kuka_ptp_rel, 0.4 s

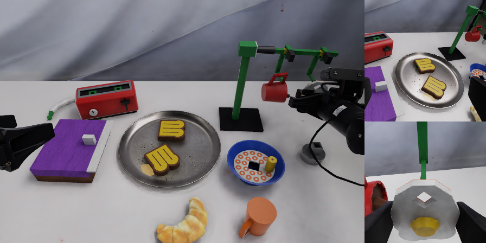R joints 4 111 -48 0 -38 6, 498 -327 126, 94 -4 -34, -8 -99 -9, 60. L joints 24 60 -26 -86 56 97, 283 235 241, 79 -52 -32, -47 -85 24, 99. Camera 17 -5 497, 73 0 -68, -1 -100 -1

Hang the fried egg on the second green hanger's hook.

R: PTP_REL {A1 -0.27, A2 0.60, A3 -1.55, A4 -1.35, A5 0.67, A6 0.42}
R: GRIP(20.2)
L: GRIP(99.2)
